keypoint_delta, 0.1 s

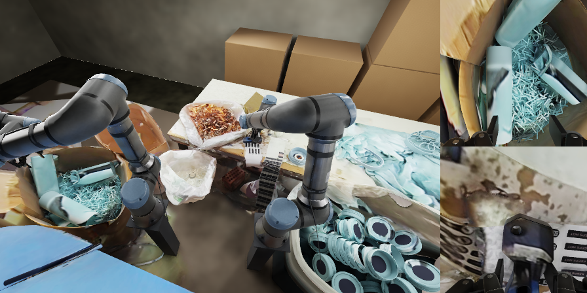R 216 921 888, -17 98 -1, 3 -1 -100, 50. L -891 751 577, -16 98 8, 40 -1 92, 62. Camera 952, 0 74 67, 100 0 0

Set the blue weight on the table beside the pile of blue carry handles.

R548451476502499462499500541 L500500500498500496502499504
